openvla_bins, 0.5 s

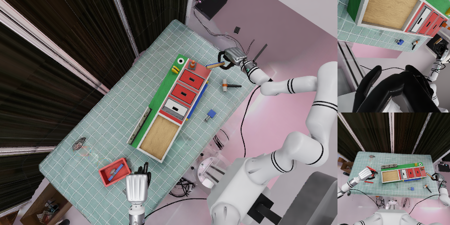R 268 -255 1041, -70 27 67, -29 -95 7, 15, tips -21 93 118, -42 106 147, -31 77 82, -45 76 74, -65 69 67. L -84 232 814, 55 -39 74, -9 -90 -42, 38, tips 21 92 122, 46 122 145, 39 79 96, 49 70 65, 58 73 48. Camera 1123, -1 -15 -99

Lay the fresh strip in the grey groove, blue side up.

95 167 91 133 98 86 0 128 128 128 128 128 128 128 128 128 128 128 128 128 128 128 143 88 107 154 129 176 91 128 128 128 128 128 128 128 128 128 128 128 128 128 128 128
